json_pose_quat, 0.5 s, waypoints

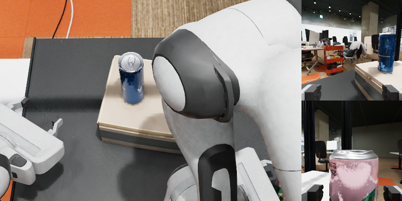R 275 -286 83, 32 -95 -1, -95 -32 -1, 75. L 414 236 153, 82 -54 -16, -55 -83 1, 76. Camera -44 5 1000, 50 0 -87, -1 -100 0
{"right": {"position": [0.275, -0.286, 0.083], "rotation": [0.407, 0.577, -0.414, 0.574], "gripper": 0.075}, "left": {"position": [0.414, 0.236, 0.153], "rotation": [0.189, 0.730, -0.217, 0.621], "gripper": 0.076}}

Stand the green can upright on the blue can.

{"right": {"position": [0.274, -0.286, 0.083], "rotation": [0.409, 0.576, -0.415, 0.574]}, "left": {"position": [0.415, 0.235, 0.150], "rotation": [0.189, 0.729, -0.216, 0.621], "gripper": 0.078}}
